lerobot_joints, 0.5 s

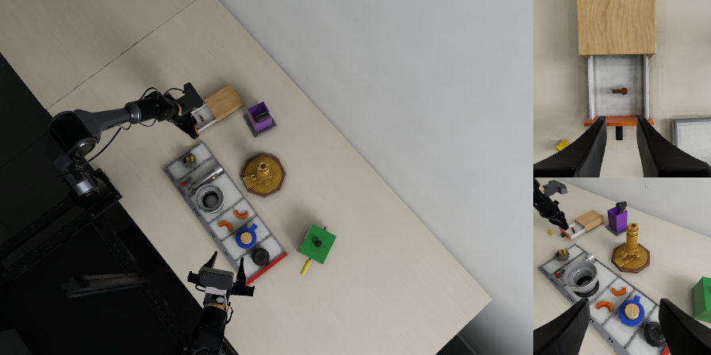R joints 34 48 -33 12 25 -15, 211 -136 259, 64 52 -57, 63 -78 -1, 62. L joints 0 105 -57 -3 30 7, 372 303 63, 30 -3 -95, -6 -100 1, 27. Camera 278 -204 1387, 12 16 -98, 79 -61 0
{"right_j1.pos": 33.7, "right_j2.pos": 47.5, "right_j3.pos": -33.1, "right_j4.pos": 11.8, "right_j5.pos": 24.5, "right_j6.pos": -14.9, "right_grip.pos": 62, "left_j1.pos": 0.2, "left_j2.pos": 105.1, "left_j3.pos": -57.0, "left_j4.pos": -3.1, "left_j5.pos": 30.1, "left_j6.pos": 7.4, "left_grip.pos": 27}

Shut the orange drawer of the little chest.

{"right_j1.pos": 33.7, "right_j2.pos": 47.5, "right_j3.pos": -33.1, "right_j4.pos": 11.8, "right_j5.pos": 24.5, "right_j6.pos": -14.9, "right_grip.pos": 63, "left_j1.pos": 0.3, "left_j2.pos": 103.0, "left_j3.pos": -55.9, "left_j4.pos": -1.6, "left_j5.pos": 34.8, "left_j6.pos": 6.3, "left_grip.pos": 27}
